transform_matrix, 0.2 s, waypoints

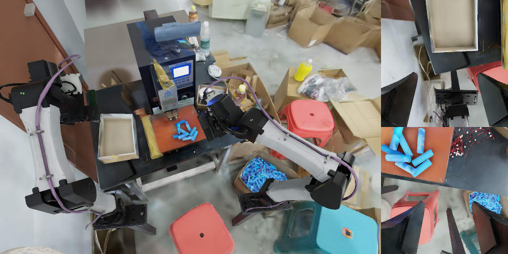R 250 -106 224, 64 26 -73, 42 -91 5, 68. L 276 353 317, 50 3 -87, 2 -100 -2, 87. Camera -150 12 887, 53 -4 -85, -10 -100 -2
right matrix: 0.650 0.418 0.635 0.250 0.333 -0.908 0.256 -0.106 0.683 0.046 -0.729 0.224; gripper: 0.068
left matrix: 0.868 0.022 0.496 0.276 0.010 -1.000 0.027 0.353 0.496 -0.018 -0.868 0.317; gripper: 0.087

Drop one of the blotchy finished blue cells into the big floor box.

right matrix: 0.553 0.443 0.705 0.258 0.324 -0.895 0.307 -0.063 0.767 0.059 -0.639 0.221
